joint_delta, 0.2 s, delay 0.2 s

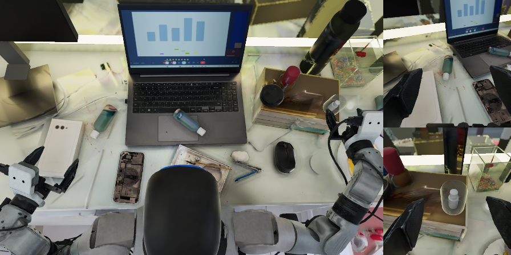R joints 5 -62 -52 3 46 47 37, 286 -416 162, 95 0 -31, 0 -100 -2, 74. L joints 14 45 94 -44 -37 80 -80, 164 285 183, 90 -35 -25, -36 -93 1, 82. Camera -8 10 839, 35 -4 -94, -2 -100 4

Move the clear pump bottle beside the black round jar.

R377491641597466443475480
